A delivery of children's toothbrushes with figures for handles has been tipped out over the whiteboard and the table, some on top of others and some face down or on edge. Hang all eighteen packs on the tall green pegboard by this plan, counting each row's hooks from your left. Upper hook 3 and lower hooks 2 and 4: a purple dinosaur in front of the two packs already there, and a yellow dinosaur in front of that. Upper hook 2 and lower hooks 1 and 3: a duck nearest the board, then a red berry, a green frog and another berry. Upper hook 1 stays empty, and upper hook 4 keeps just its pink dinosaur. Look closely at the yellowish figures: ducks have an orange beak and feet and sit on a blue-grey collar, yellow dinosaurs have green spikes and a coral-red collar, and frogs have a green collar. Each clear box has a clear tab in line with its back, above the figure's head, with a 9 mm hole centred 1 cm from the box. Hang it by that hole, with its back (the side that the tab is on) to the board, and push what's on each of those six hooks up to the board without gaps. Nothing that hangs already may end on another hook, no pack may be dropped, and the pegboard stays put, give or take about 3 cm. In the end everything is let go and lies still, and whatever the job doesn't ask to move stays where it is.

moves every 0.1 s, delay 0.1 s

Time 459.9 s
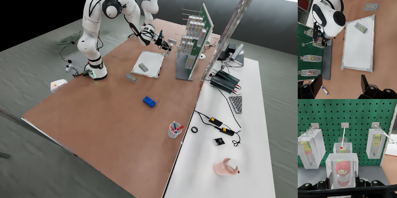C553 R566665539590541486486497401046e435565494 L466598616546576454419557513075e518548732

R506506502
R505505502
R503503501
hold
hold
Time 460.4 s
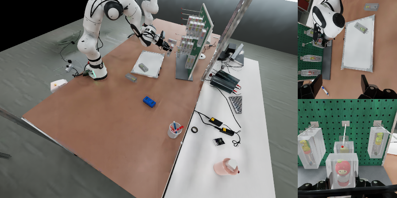C553 R568667539590542486486498401046e437567493 L466598616546576454419557513075e518548732

R499498500
R499498500
R499498500
R499498500
R499498500
R499498500
R499498500
R499498500
R499498500
R499498500
R499498500
R498498500
R498498500
R498498500
R498499500
hold
R498501499
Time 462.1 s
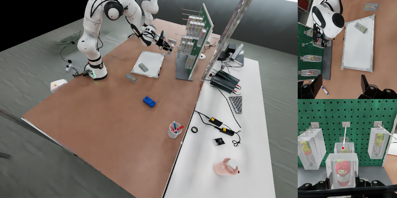C553 R568666540590542487486498401046e437567493 L466598616546576454419557513075e518548732

R498501499
R498501499
R498501499
R498501499
R498501499
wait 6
R501500499
R502500499
R503500500
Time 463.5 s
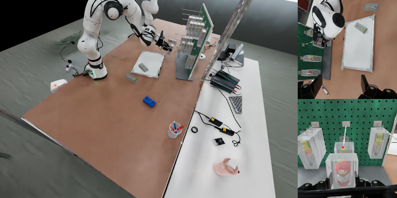C553 R568667539590542486486498401046e437567494 L466598616546576454419557513075e518548732

R503501500
R503501501
R504501501
R504501501
R504501501
R505501501
R505502502
R505502502
R505502502
R505502502
R506502502
R506502502
R506503502
R505504502
R504506502
R504506502
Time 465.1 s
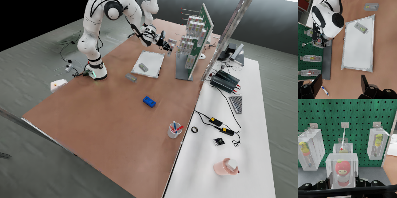C553 R569666539590542486486498401046e437567493 L466598616546576454419557513075e518548732

R504505502
R504505502
R504505502
R505505501
R505506501
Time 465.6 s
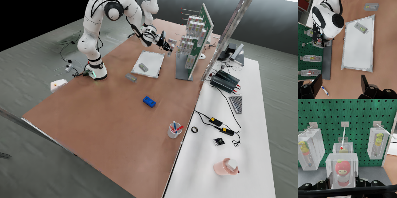C553 R569667539590542486486498401046e438568493 L466598616546576454419557513075e518548732

R506506501
R507507501
R507507500
R508507500
R509507500
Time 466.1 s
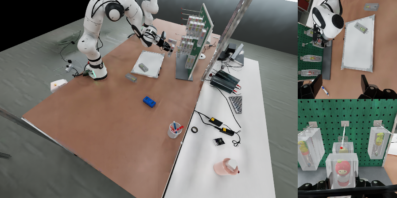C553 R570668539590542486486498401046e439569494 L466598616546576454419557513075e518548732

R509505501
R509505501
R510504501
R508504501
R506504501
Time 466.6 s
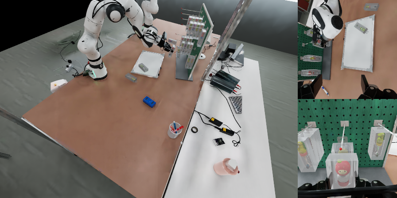C553 R573669538590541486485498401046e441570493 L466598616546576454419557513075e518548732

R504504502
R503504502
R502503502
R502502501
hold
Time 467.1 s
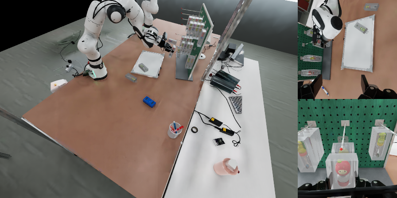C553 R574669538590542486486498401046e441571493 L466598616546576454419557513075e518548732

hold
hold
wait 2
R512500498500501495490
R525500496500501491490
R538502494499502484490
